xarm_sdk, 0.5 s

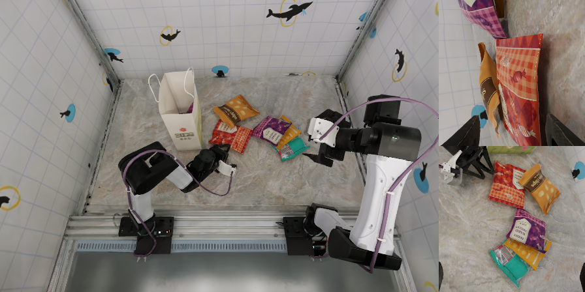R 182 -237 349, 49 53 -69, 87 -26 42, 96. L 300 2 56, 73 -56 -39, -33 20 -92, 46. Camera -174 0 943, 49 3 -87, 1 -100 -3
right.set_servo_cartesian([182.1, -236.7, 348.9, 148.7, -35.7, 93.2])
right.set_gripper_position(850)
left.set_servo_cartesian([300.1, 2.5, 56.3, -112.7, -2.3, -126.4])
left.set_gripper_position(412)

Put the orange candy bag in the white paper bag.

right.set_servo_cartesian([182.4, -236.5, 349.1, 148.6, -35.7, 93.2])
left.set_servo_cartesian([292.1, -6.6, 41.2, -111.0, 0.0, -132.0])
left.set_gripper_position(416)
